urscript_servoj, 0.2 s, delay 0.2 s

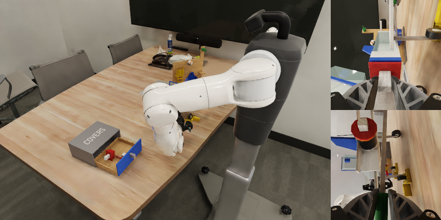R joints -68 -13 4 -72 119 29 77, 274 -300 87, 48 88 -6, -12 0 -99, 14. L joints 12 -56 59 -92 18 7 64, 353 -19 112, 35 -94 0, 1 0 -100, 16. Camera -65 823 744, 42 -71 -56, -86 -51 0
servoj([-1.1785, -0.2241, 0.0668, -1.2603, 2.0807, 0.5144, 1.3521]) # right
rq_move(212) # right
servoj([0.2171, -0.9835, 1.0247, -1.6112, 0.3098, 0.1210, 1.1149]) # left
rq_move(206) # left

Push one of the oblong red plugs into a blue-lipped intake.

rq_move(255) # right
servoj([0.2198, -0.9908, 1.0177, -1.6122, 0.3053, 0.1252, 1.1058]) # left
rq_move(159) # left
